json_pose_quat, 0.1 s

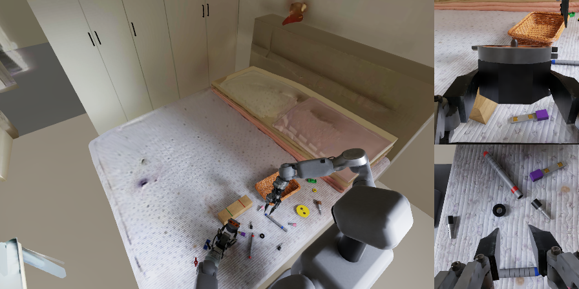R 401 -129 169, -18 52 -84, 98 20 -9, 32. L 443 126 209, 43 -86 -27, -90 -41 -13, 64. Camera 41 520 1495, 56 -40 -73, -58 -81 0
{"right": {"position": [0.401, -0.129, 0.169], "rotation": [0.244, -0.616, -0.735, -0.146], "gripper": 0.032}, "left": {"position": [0.443, 0.126, 0.209], "rotation": [0.285, 0.647, -0.463, 0.534], "gripper": 0.064}}

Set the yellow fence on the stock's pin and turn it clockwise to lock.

{"right": {"position": [0.393, -0.152, 0.165], "rotation": [0.229, -0.632, -0.728, -0.132]}, "left": {"position": [0.444, 0.126, 0.209], "rotation": [0.286, 0.647, -0.463, 0.535], "gripper": 0.045}}
